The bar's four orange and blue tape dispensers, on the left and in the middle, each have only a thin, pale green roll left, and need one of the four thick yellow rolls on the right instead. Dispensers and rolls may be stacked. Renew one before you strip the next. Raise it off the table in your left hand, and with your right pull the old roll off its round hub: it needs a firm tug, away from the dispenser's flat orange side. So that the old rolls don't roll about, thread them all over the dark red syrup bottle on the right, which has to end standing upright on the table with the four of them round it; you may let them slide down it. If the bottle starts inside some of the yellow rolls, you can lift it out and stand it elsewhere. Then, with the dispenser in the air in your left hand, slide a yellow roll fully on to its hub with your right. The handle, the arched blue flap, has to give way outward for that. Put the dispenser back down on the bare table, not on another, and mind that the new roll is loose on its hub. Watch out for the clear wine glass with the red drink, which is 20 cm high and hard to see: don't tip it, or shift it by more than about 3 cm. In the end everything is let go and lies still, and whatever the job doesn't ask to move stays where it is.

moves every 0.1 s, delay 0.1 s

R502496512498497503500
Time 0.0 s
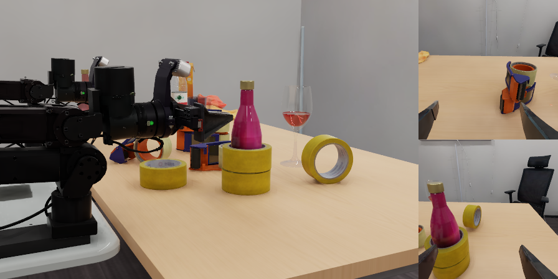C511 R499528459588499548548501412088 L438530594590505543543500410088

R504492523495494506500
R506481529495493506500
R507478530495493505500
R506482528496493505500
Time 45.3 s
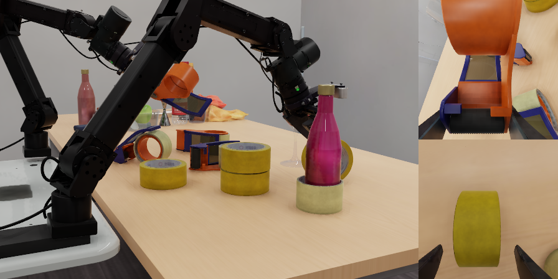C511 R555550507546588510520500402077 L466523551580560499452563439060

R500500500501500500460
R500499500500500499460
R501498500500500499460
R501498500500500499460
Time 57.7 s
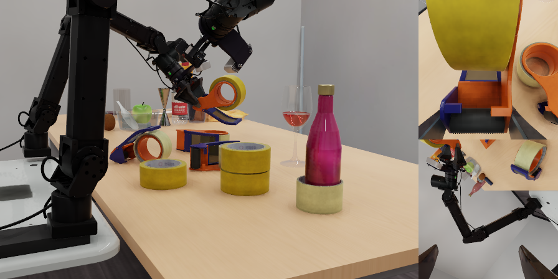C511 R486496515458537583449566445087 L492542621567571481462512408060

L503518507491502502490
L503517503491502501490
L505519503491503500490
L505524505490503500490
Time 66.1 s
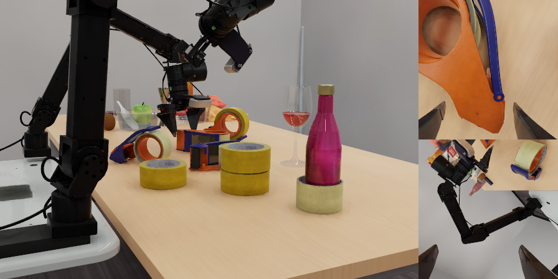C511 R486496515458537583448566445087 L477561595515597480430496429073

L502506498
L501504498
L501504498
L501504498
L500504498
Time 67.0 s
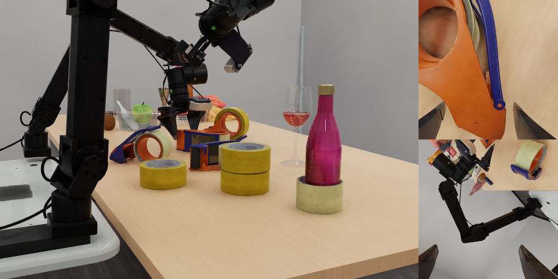C511 R486496515458537583448566445087 L477563594515597480430496429073

hold
hold
L500500500499500500460
L500500500499500500460
L500500500500500500460
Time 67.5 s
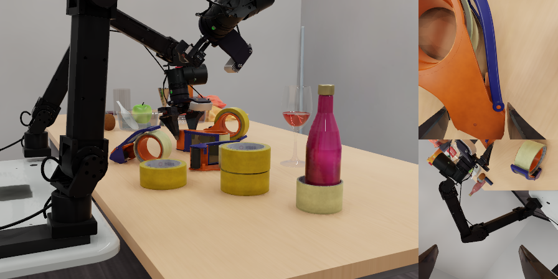C511 R486496515458537583448566445087 L477563594515597479429495429052

L500499501500500500460
L500500501500500500460
L500500501500500500460
L500489501
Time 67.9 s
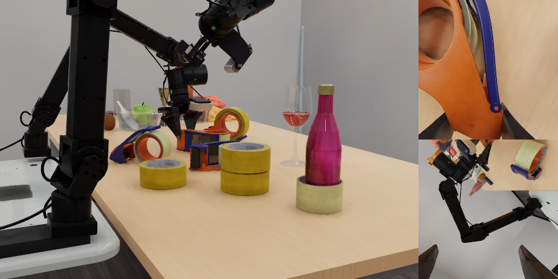C511 R486496515458537583448566445087 L477563594514597479429495429045

L500479500
L499468495501502495490
L498462489501504490490
L499468489500504490490
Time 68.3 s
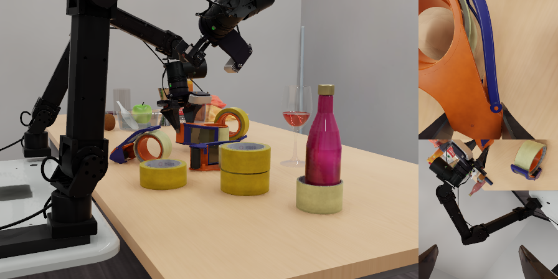C511 R486496515458537583448566445087 L476556593516597479429497430045

L499477482499506487490
L497482476500508483490
L499478472500509479490
L503475472500509476490
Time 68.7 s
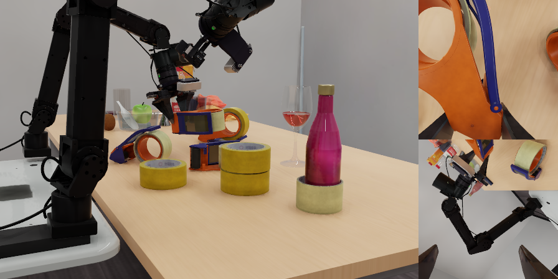C511 R486496515458537583448566445087 L473549586529593479424508435045

L502476473500509476490
L501476474500509476490
L502475473500510476490
L502474472500510476490
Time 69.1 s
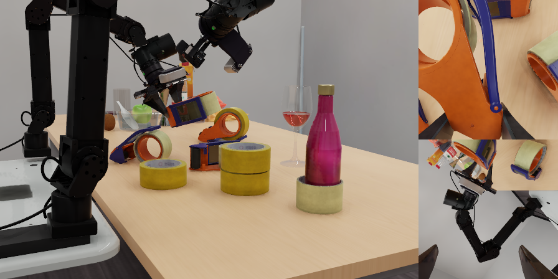C511 R486496515458537583448566445087 L471542576549583475423529443045

L502474472500510476490
L501474473500509476490
L501473473500509476490
L501472472500510475490
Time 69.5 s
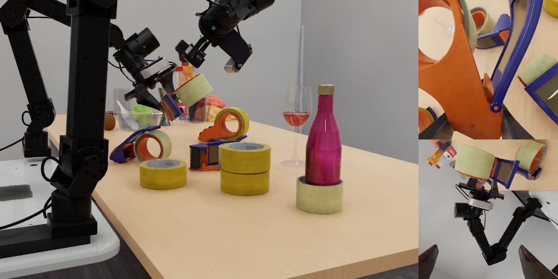C511 R486496515458537583448566445087 L469536566566569469427549452045

L500472472500510475490
L500471472500509475490
R496504508 L500472474500508477490
R492507515 L500474478500507480490
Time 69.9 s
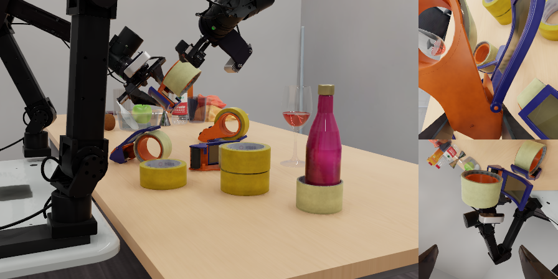C511 R486497516458537583448566445087 L467530556577550461437567461044

R491507517 L501477483499506483490
R497503510 L502482490499504488490
R498503508 L503486496499501492490
R497504508 L503489498499500495490
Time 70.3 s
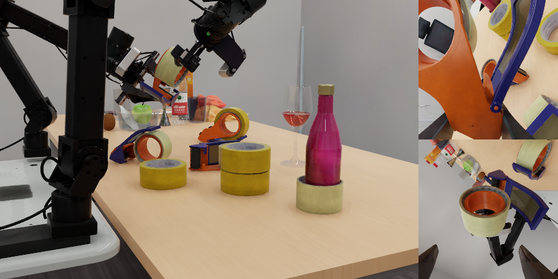C511 R483499520457536583448565445087 L466526551581539456445576465044

R496504509 L503491499499500496490
R498503507 L503491500499500496490
R498503507 L503491500499500496490
R498503507 L502493499500500497490
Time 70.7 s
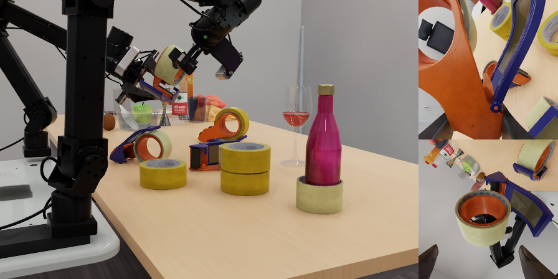C511 R481500523457536583448565444087 L467525550582537456446577465044

R497503507 L501495499
R498503505 L501497500
R500501502 L501498501
L501498501
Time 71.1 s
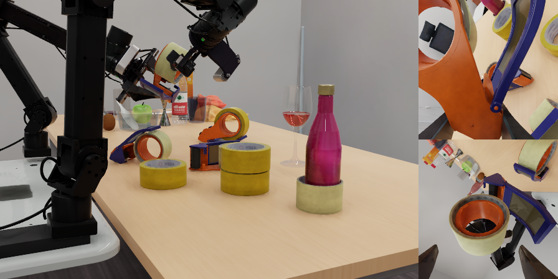C511 R480501525457536583448565444087 L467524550582536456447577465044

hold
hold
hold
hold
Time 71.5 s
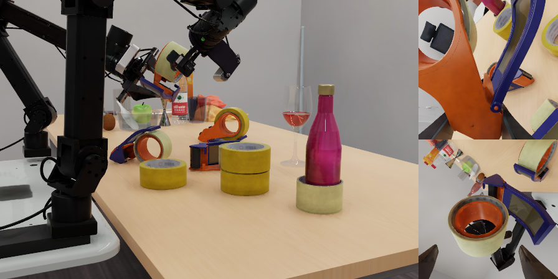C511 R480501525457537583448565444087 L467523550582536456448578465044

hold
hold
hold
R497503507501500500500
R493505513503499500500
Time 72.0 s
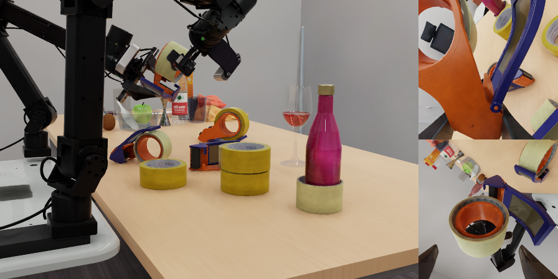C511 R480502526458537583448566445087 L467523550582536456448578465044

R491506518503499500500
R492505519
R496503514
R497505512
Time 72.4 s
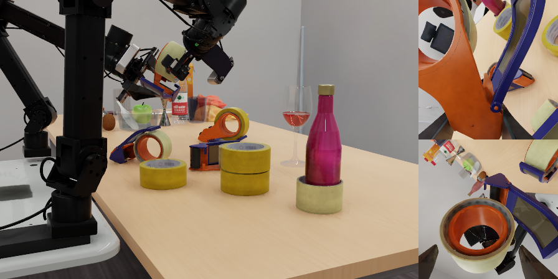C511 R477503531457535583450567446087 L467523550582536456448578465044

R497507512
R495507512500500501500
R498505508
R499504506
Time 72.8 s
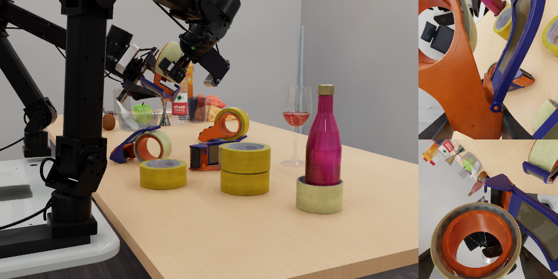C511 R475505535457534584449567446087 L467523550583536456448578465044

R499504507
R497505508
R498506508
R498505508
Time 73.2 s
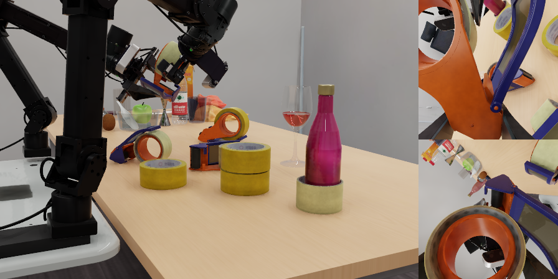C511 R474506537457534584449567446087 L467523550583536456448578465044

R499504506
R500503503
R501503502
R501503501
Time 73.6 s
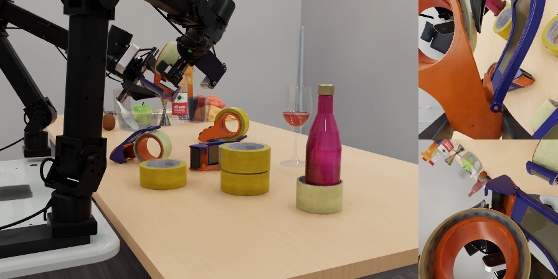C511 R473506539457534584449567446087 L467523550582536456448578465044

R501503501
R501503501
R500502501
hold
hold
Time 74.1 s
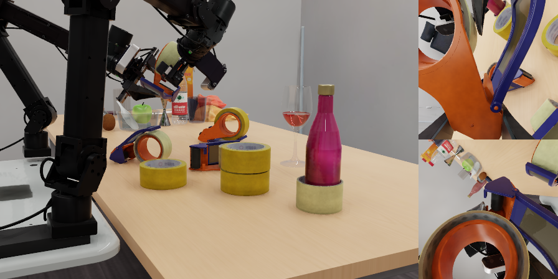C511 R473507539457534584449567446087 L467523550582536456448578465044

hold
R500500500500500500460 L500500500500500500540
R500500500500500500460 L500500500500500500540
R499500500500499500460 L500501500500500500538
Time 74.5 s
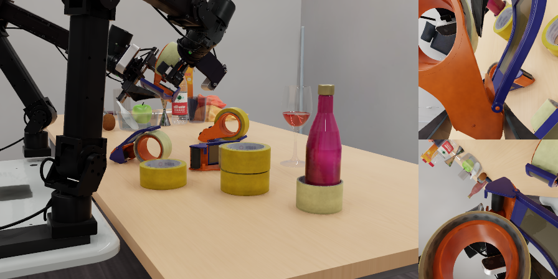C511 R474507539458535584449567446085 L467523550583535456448578465060

R499497500501499500460 L499503500499500501518
R499496500502499500460 L499503500499500501505
R499496500 L499503500
R499496500 L499503500
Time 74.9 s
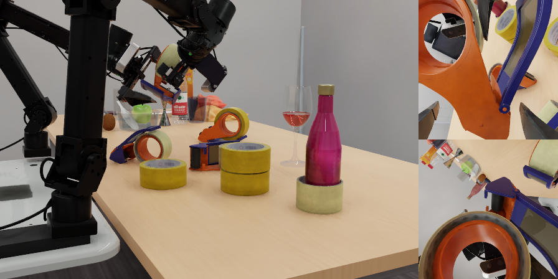C511 R474508539458535583448566446085 L468522550583535456449578465087

R499497500 L499502500
hold
hold
R499499499502498497490 L496498503499502503500
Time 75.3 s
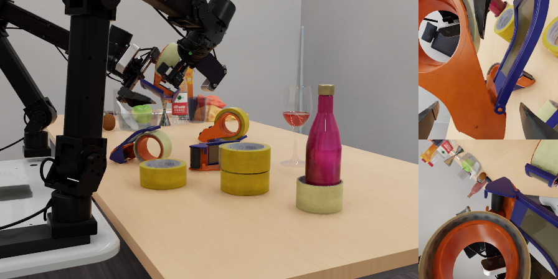C511 R473507539457534584449567446085 L467523550583535456448578465087

R499499499503497494490 L491496506498504506500
R498500499505494489490 L491495508495507510500
R498500498507492486490 L493495507494509513500
R498500498509491484490 L497498504493511516500
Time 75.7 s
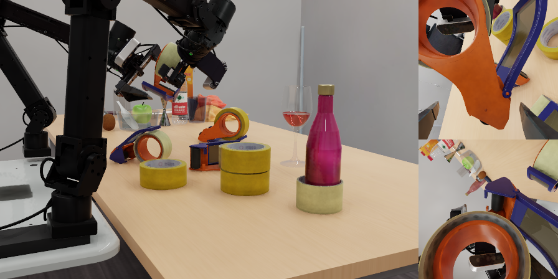C511 R473507539456534583458574447085 L466521553577539450440571463087

R498502499509490483490 L499501501493511516500
R499503499508490483490 L501503500492511516500
R499503498508491484490 L501502499492511516500
R498502498509491484490 L501501499492511516500
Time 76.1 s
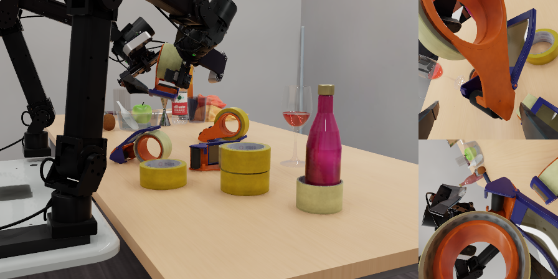C511 R472507539453534581480586453085 L467520555562548438423554465087

R498502498509490483490 L499501499492512516500
R498503498508490483490 L499502497492511516500
R499503498508490484490 L499503494491511516500
R499503498506493488490 L499503491493509512500
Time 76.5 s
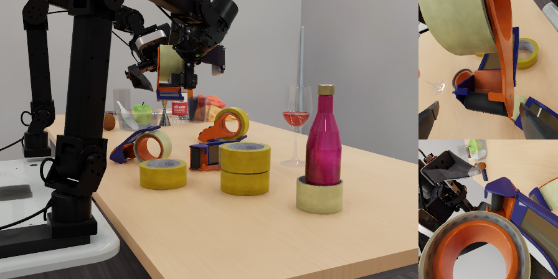C511 R471507538450535580504592462085 L470520556543552427410534471087

R499503499504495492490 L498503489495506508500
R500502499503496494490 L498501489496504505500
R500502499502497495490 L500500490496504504500
R499502499502497496490 L500501491496504505500
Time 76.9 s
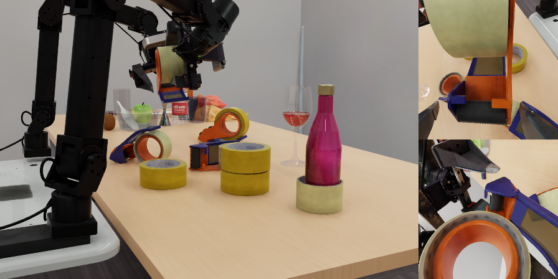C511 R471508537449535579516593468085 L470522554533552422406523476087

R500502499502497496490 L500502491496504505500
R500501500501498497490 L498501492497503504500
L497499495498502502500
L497497497
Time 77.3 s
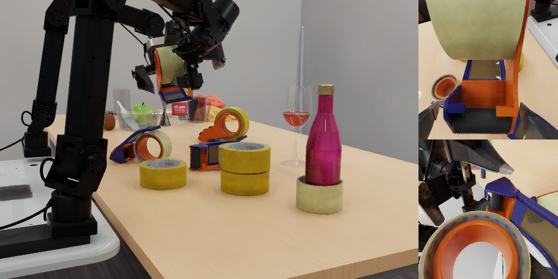C511 R471508537449536578521593471085 L471524552529552420404518478087

L498497497
L498498497
L497498497
L498499497
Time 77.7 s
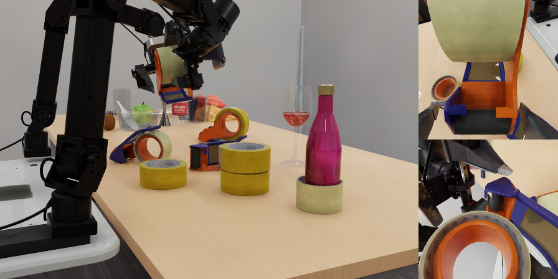C511 R471508537449536578521593471085 L471523552528552419404518478087

L499499498
hold
hold
hold
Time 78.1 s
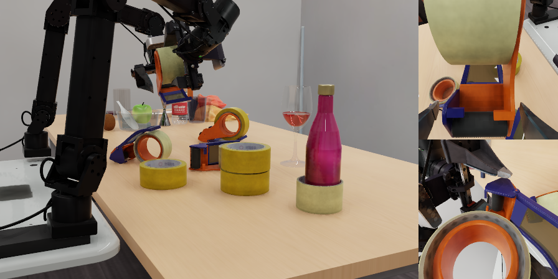C511 R471508537449536578521593471085 L471523551527551419404518479087

hold
L500500500500500500460
L500500500500500500460
L500500500500500500460
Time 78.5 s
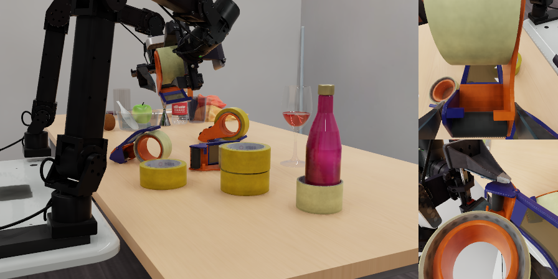C511 R471508537449536578521593471085 L470523551527551419404517479067

L500500500500500499460
L500500500500500499460
L501500500500500499460
hold
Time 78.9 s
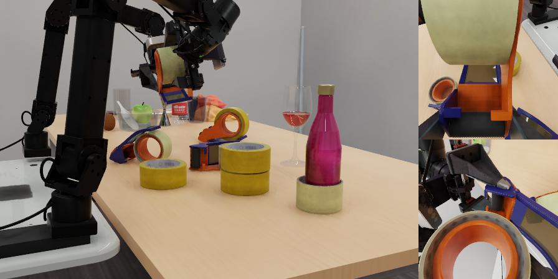C511 R471508537449536578522593471085 L470523551527551419404517479060

hold
R505499501
R511498503501500499490
R519496505
R527494507501500497490 L498500499
R534493508502502496490 L497500498
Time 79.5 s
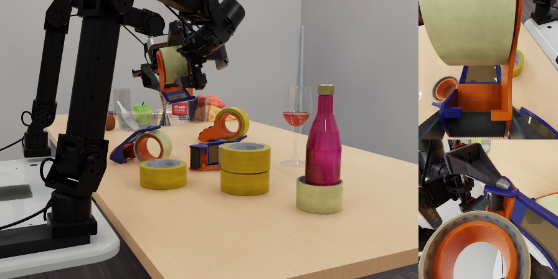C511 R473508539446536576521593470085 L472523552530551419405518476060

R538493507503504495490 L495501496
R541493506503506494490 L493502493501504500490
R530496504502504494490 L495501495
R512502503 L501499502
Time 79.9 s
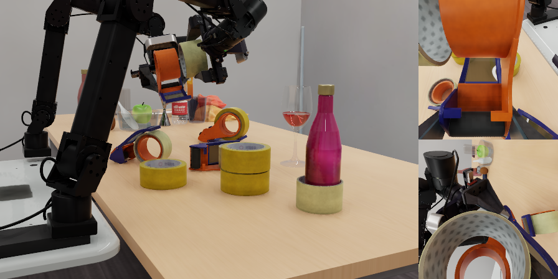C511 R485504541449535579524594474085 L470523550526551418404518480060

R511504502 L502498504
R511503501 L502498503
R510502500 L501499501
R509502500
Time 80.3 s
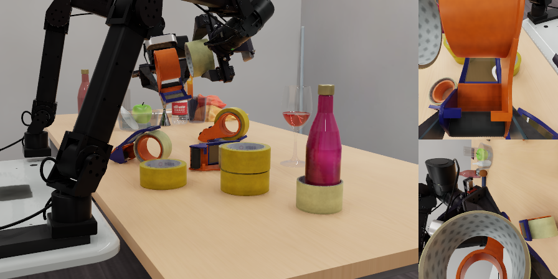C511 R488504543449536578525593473085 L470523551527551418404518480060

R509502500
R509503500
R506503499
R503503499
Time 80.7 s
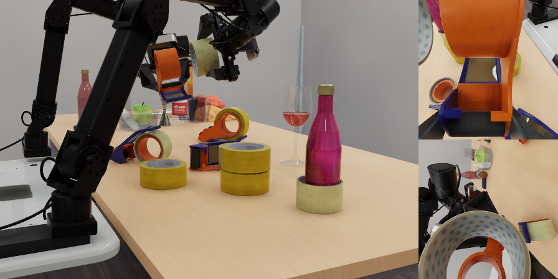C511 R491504543449536578525593473085 L470523551527551419404518479060

R502503499
R502503499
R502503499
R502503499
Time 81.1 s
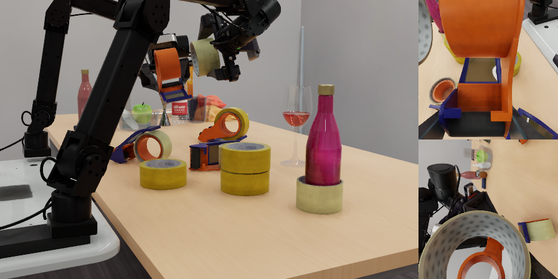C511 R491504543449536578525593473085 L471523551527551419404518479060

R502503499
R501502499
R501502500
hold
hold
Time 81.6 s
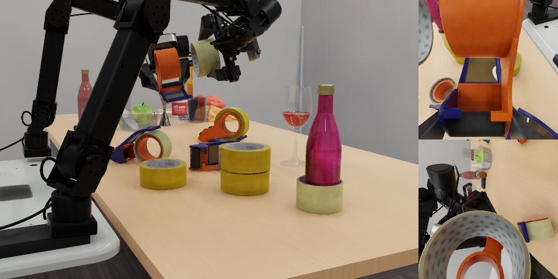C511 R492504543449536578524593473085 L471523551527551419404518479060

hold
hold
R506500491500501496490
R513499481500503491490
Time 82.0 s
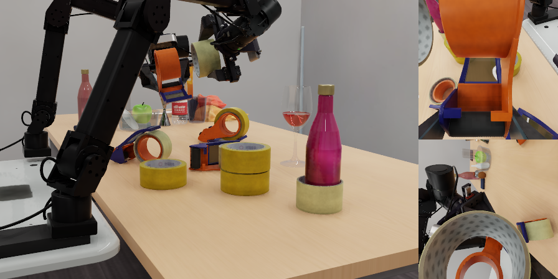C511 R492505543450537578525593472085 L471523551527551419404518479060

R519497472500504487490
R521493468501504484490
R515495474501503486490
R515497474500503486490
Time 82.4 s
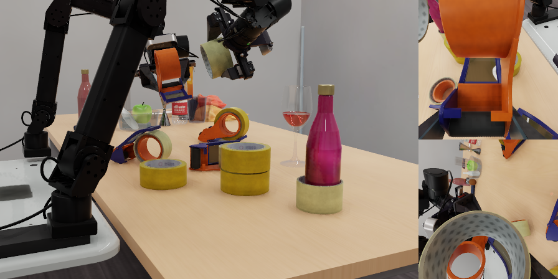C511 R499504533460544581537588470085 L471523551527551419404518479060

R517496471500503485490
R517496474500503486490
R517496474501502486490
R517497472501502485490
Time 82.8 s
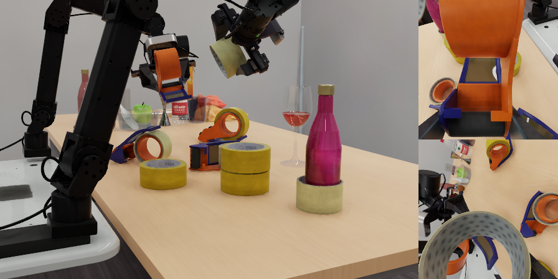C511 R506503523472550582550580468085 L471523551527551419404518479060

R516496474500503487490
R517495474500503486490
R517496472500503484490
R516497474500503486490
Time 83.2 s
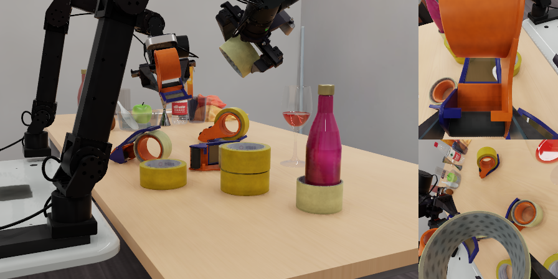C511 R512503513484554583562571466085 L471523551527551419404518479060

R518495475501503485490
R519495473501503484490
R517495475501503486490
R518494475500502485490
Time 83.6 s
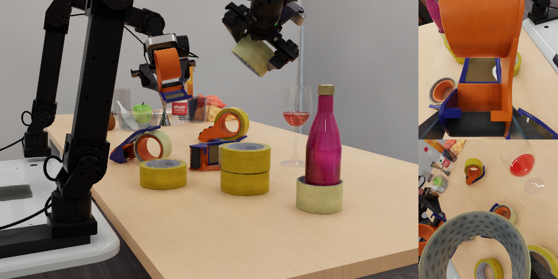C511 R519502502498555583571559463085 L471523551527551419404518479060

R520495473500502484490
R518496475500503486490
R518495475501503485490
R519494473501503483490
